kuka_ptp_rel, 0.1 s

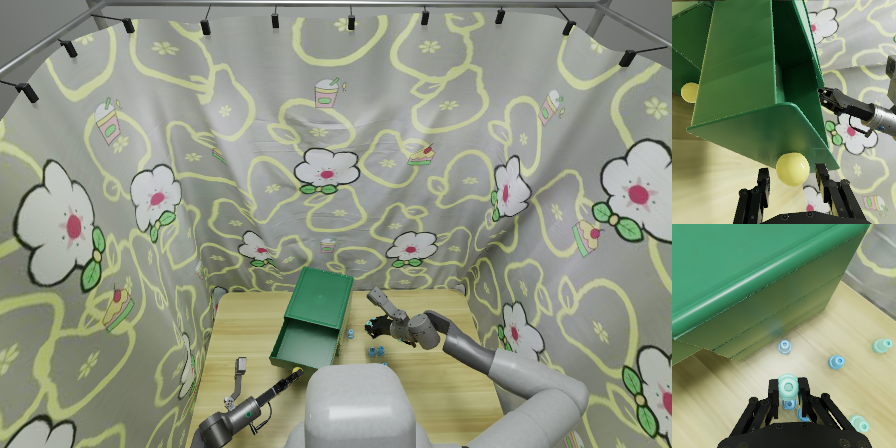R joints 62 60 -80 -115 82 41 -14, 443 -94 200, 47 46 -75, 70 -71 0, 18. L joints 46 30 -15 -123 -90 42 -19, 289 143 192, 61 -76 -21, -10 -33 94, 45. Camera -81 47 1257, 68 -3 -73, -3 -100 1

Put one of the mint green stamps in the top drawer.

R: PTP_REL {A1 0.51, A2 -0.74, A3 1.05, A4 -2.82, A5 3.63, A6 1.25, A7 -4.27}
R: GRIP(0.0)
L: GRIP(46.4)
